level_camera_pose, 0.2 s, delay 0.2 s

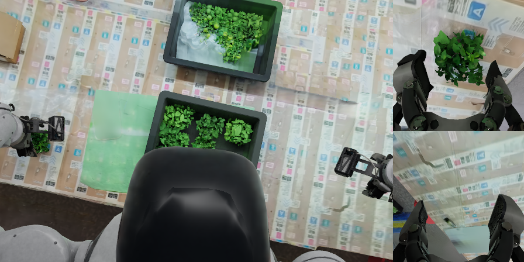R 461 1114 58, 0 100 0, 44 0 90, 90. L -477 1226 173, 1 100 0, 4 0 -100, 78. Camera 1276, 0 99 16, 100 0 0
R615778265500600500544500590090 L381806293501600500504500400078

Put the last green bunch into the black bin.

L381809293501600500505500400022
